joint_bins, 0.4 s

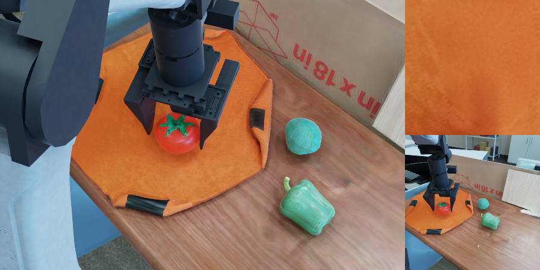R joints 27 107 72 -49 0 -2, 281 141 29, 10 5 -99, 48 -88 0, 74. Camera 30 -189 588, 40 44 -81, 74 -67 0

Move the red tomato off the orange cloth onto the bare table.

128 128 127 129 128 128 209
